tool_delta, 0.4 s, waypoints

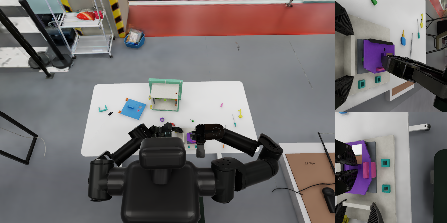R 173 1212 477, 0 96 29, -100 0 -1, 8. L 102 1243 483, 86 51 2, 2 0 -100, 70. Camera 1256, -1 87 49, 100 1 0

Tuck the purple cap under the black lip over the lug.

R501500500500500501513 L500501500500500500459
